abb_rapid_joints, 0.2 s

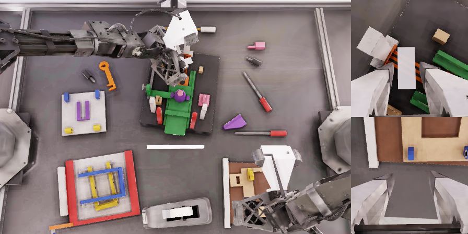R joints 30 0 29 -2 59 120, -164 -181 101, -1 4 -100, 3 -100 -4, 37. L joints 26 24 15 -7 16 11, 228 -21 43, 22 -54 -82, -93 -37 0, 27. Camera -161 14 798, 30 -2 -96, -1 -100 1
T_ROB_R: MoveAbsJ [29.8,0.4,29.2,-2.2,59.1,119.7], vmax, fine, tool0;
T_ROB_R: g_MoveTo 36.7;
T_ROB_L: MoveAbsJ [26.1,24.0,14.8,-7.0,16.3,10.6], vmax, fine, tool0;
T_ROB_L: g_MoveTo 26.6;

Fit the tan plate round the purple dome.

T_ROB_R: MoveAbsJ [29.7,3.2,31.0,-2.3,56.0,119.3], vmax, fine, tool0;
T_ROB_R: g_MoveTo 23.3;
T_ROB_L: g_MoveTo 26.3;
